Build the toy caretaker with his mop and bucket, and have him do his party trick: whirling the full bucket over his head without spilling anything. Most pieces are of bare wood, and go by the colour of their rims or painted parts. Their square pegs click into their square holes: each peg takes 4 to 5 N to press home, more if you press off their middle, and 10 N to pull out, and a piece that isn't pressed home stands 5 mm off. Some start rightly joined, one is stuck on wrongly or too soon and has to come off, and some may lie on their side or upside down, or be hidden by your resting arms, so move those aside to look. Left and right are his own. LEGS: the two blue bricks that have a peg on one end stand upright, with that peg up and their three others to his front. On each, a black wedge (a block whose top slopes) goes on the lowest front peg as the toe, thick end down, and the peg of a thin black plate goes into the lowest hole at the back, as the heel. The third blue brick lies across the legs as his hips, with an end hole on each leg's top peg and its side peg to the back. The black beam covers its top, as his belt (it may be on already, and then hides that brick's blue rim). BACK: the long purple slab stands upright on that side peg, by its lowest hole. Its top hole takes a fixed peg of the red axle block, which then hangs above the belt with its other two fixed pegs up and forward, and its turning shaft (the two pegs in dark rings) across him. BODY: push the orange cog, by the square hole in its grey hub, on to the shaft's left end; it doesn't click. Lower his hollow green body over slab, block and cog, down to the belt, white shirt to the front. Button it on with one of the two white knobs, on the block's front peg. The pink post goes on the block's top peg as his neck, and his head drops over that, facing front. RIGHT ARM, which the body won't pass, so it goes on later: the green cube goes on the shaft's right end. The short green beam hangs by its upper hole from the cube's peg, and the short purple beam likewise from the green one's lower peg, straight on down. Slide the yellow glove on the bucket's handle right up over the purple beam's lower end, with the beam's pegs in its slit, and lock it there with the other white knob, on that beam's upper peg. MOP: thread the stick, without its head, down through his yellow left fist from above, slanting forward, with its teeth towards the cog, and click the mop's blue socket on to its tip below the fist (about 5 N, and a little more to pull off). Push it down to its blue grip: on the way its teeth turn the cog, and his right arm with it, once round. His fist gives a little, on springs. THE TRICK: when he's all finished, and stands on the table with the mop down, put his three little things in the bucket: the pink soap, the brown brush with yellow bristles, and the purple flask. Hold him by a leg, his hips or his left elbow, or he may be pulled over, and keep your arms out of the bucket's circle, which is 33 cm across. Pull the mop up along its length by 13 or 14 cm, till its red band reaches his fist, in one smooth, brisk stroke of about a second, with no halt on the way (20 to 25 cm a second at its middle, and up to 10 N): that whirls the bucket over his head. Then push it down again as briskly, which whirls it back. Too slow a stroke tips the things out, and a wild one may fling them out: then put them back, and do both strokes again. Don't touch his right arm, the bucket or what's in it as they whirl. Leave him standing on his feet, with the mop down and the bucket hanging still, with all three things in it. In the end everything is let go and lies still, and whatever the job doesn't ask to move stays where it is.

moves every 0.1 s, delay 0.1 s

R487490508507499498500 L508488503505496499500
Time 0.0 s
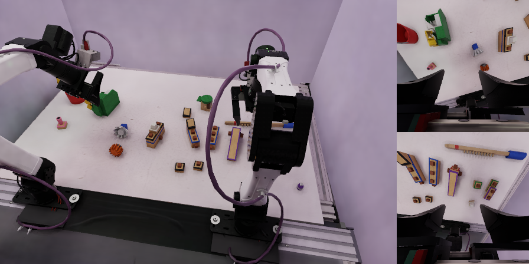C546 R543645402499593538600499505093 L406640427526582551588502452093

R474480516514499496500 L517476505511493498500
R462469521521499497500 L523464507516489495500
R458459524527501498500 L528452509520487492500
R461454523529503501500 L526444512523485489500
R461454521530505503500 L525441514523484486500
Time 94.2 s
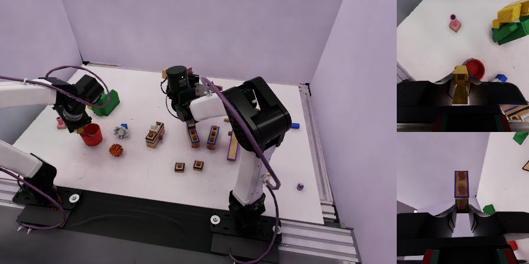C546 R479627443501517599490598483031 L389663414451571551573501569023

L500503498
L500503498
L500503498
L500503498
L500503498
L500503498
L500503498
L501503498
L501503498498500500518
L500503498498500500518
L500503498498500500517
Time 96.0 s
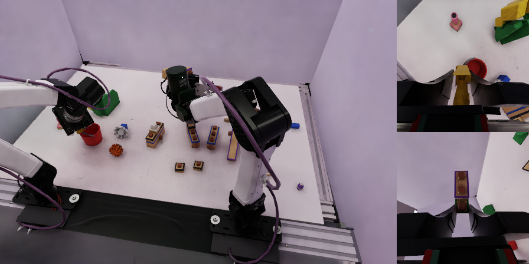C546 R479627443501517599490598483031 L390665412450571549573504568040

L515450488502493493500
L501445498503486489500
L490447504502483486500
L480451507502481483528
L474452508503481482528
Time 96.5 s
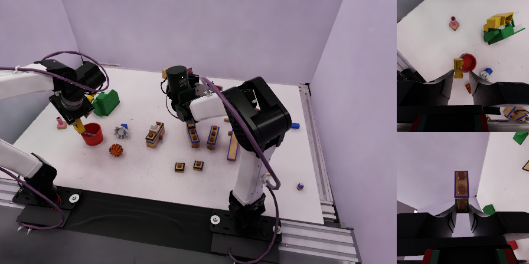C546 R479627443501517599490598483031 L392648414452575547563492578048

L474460502501482481521
L474468496498483481500
L475483488493485481500
L478495481490487481500
L485506476487489481500
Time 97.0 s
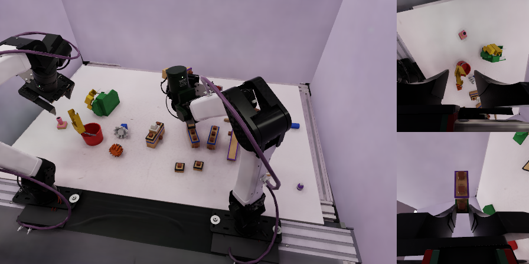C546 R479627443501517599490598483031 L379640414457584532534482592068

L490511473487490480500
L496515472486490480500
L499520470485490479500
L504524467484491478500
L507525466483491478500
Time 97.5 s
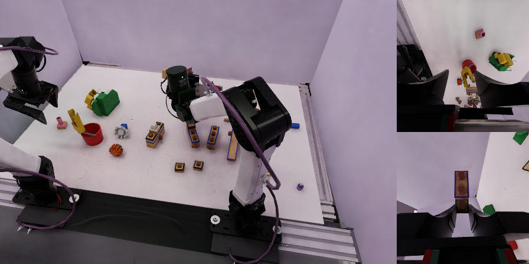C546 R479627443501517599490598483031 L374646405472595512512491599068

L511523467485491477500
L513520468486490477500
L515518469487489476500
L517515471488488476500
L520512473489488475500
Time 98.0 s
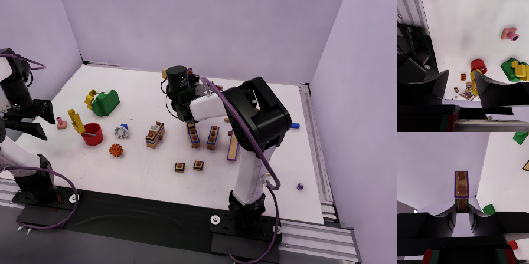C546 R479627443501517599490598483031 L374655395494600494494505600068

L521509475490487475500
L523505477492487474500
L524503479493486474500
L525500482494485474500
L526498484495485474500
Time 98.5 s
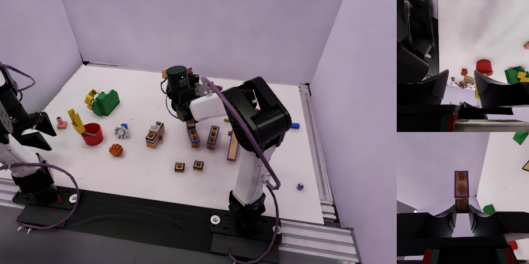C546 R479627443501517599490598483031 L379660387520597486477518596068

L526495488497484474500
L527493490498483474500
L526490494499482473500
L522489497500488479500
L518488499501493484500
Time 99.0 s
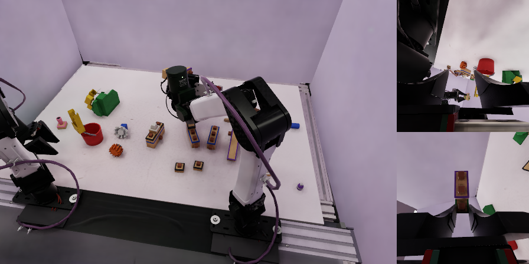C546 R479627443501517599490598483031 L384662384545589490462528588068

L514488500501498489500
L512489499501498491500
L511489498500499492500
L511490497500499492500
L511490497500499492500
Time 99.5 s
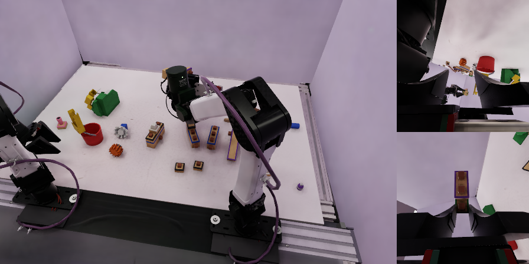C546 R479627443501517599490598483031 L385661385547588492463528589068

L511490497499499492500
L511490497499498493500
L510490497499498493500
L510490497499498493500
L511490497499499493500
L510490497499499493500
L510490497499499493500
L510490497499499493500
L511490497499499493500
L511490497499499493500
L509491497499499493500
L508492498500499494500
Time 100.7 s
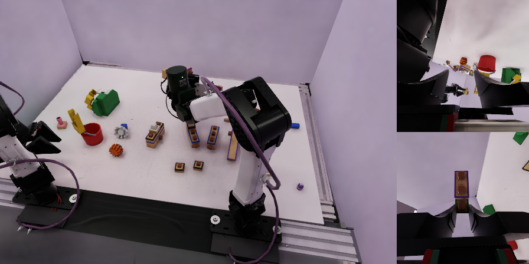C546 R479627443501517599490598483031 L386661385549587492463529588068

L507493498500499495500
L507493498500499495500
L507493498500499495500
L507493498500499495500
L507493498500499495500
L506493498500499495500
L506483511504495491500
L505473525509491488500
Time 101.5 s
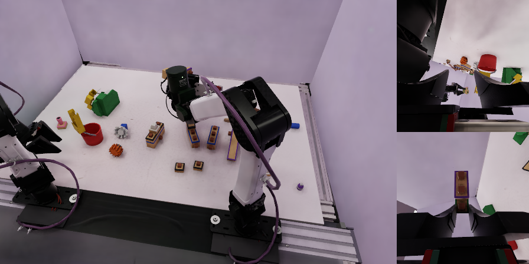C546 R479627443501517599490598483031 L387660385550586493463529588068

L506468531513488485500
L505465532517485485500
L506466527519484484500
L506466523520484484500
L506467522521485485500
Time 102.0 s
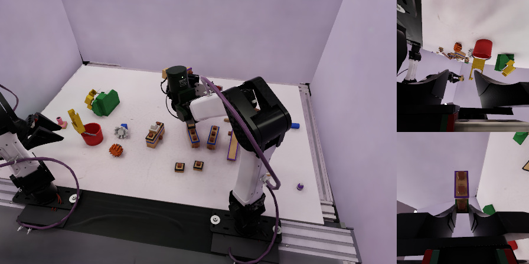C546 R479627443501517599490598483031 L388653393562578512454524586068

L506469520521485486500
L504475519521485486500
L501478520522484486500
L499487519520487488500
L497494518518490492500
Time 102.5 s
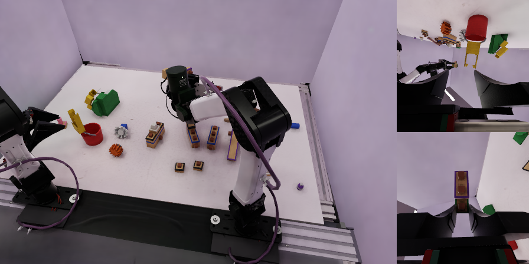C546 R479627443501517599490598483031 L389646399568561540441515579068

L495499516515493495500
L494500515513494497500
L493501514512494497500
L493501513511494498500
L493502513511494498500
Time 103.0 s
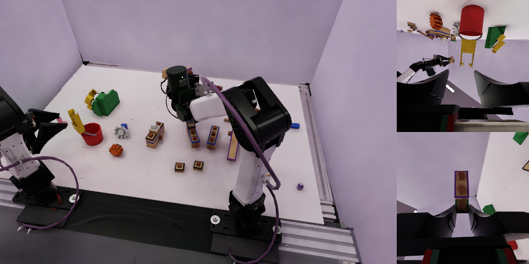C546 R479627443501517599490598483031 L389648402569553550437510577068

L494500512510495498500
L494498510508495498500
L495495508506496498500
L496494507505497498500
L496494506504497498500
